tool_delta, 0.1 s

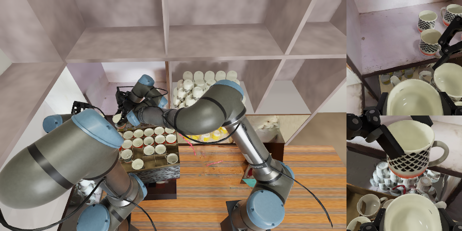R -351 826 646, -66 71 -25, -34 0 94, 68. L -434 774 617, 19 71 68, 97 -1 -26, 67. Camera 942, -2 78 63, 100 3 0

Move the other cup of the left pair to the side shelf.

R521518515516500484462 L489507482499501501463
